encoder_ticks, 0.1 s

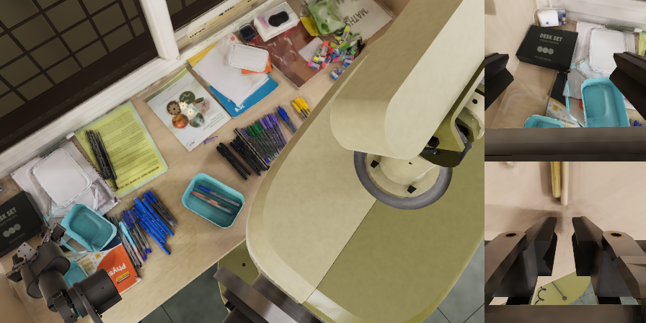R joints -119 66 70 -92 10 56 68, 144 -354 27, 2 -1 -100, -70 -72 -1, 14. L joints -79 -90 106 -100 19 45 -21, 586 402 253, 72 0 -69, -2 -100 -2, 78. Torso joints 433. Base. Camera 104 186 1287, 18 -24 -95, -79 -61 0
694,2801,2846,1001,2163,2683,2820,14,1152,1020,3251,914,2268,2558,1811,78,433,0,0,2048

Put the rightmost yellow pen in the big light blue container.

698,2798,2846,1012,2179,2678,2812,15,1152,1020,3251,914,2268,2558,1811,78,433,0,0,2048
